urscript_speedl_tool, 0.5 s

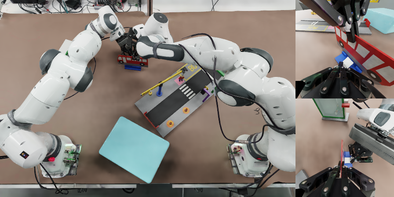R -89 924 601, -40 92 0, 12 5 99, 4. L -98 1017 650, 50 69 -53, -73 0 -69, 0. Camera 1045, -1 94 34, 100 1 0

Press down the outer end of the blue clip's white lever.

speedl(in_tool([-0.001, -0.006, 0.003, 0.00, 0.00, 0.00]), a=5) # right
rq_move(255) # right
speedl(in_tool([0.000, 0.000, 0.000, 0.00, 0.00, 0.00]), a=5) # left
rq_move(254) # left
